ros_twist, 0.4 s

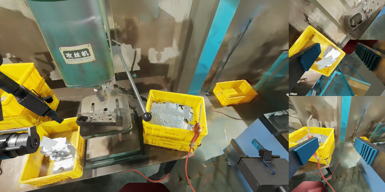R 270 -387 363, 94 1 -33, 1 -100 -1, 74. L 395 394 361, -1 -35 -94, -61 -74 28, 74. Base. Camera 58 1 882, 66 0 -75, 0 -100 0

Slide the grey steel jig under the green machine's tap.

right_twist: {linear: {x: 0.000, y: 0.000, z: 0.000}, angular: {x: 0.00, y: 0.00, z: 0.00}}
right_gripper: {position: 0.074}
left_twist: {linear: {x: 0.022, y: -0.031, z: -0.014}, angular: {x: -0.39, y: -0.29, z: -0.59}}
left_gripper: {position: 0.074}
cmd_vel: {linear: {x: 0.000, y: 0.000}, angular: {z: 0.000}}
